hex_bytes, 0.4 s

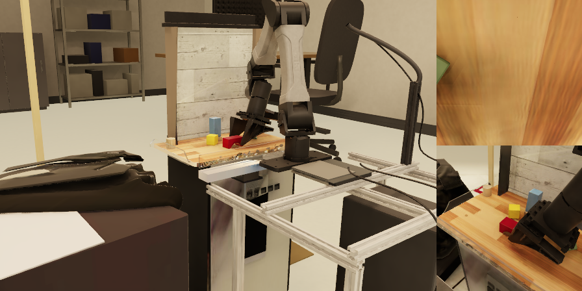R 59 305 1244, -27 94 -23, 62 -1 -79, 53. Camera 324, 0 25 97, 100 -1 0

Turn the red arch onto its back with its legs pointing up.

7FD80D80E7E27EF80250B
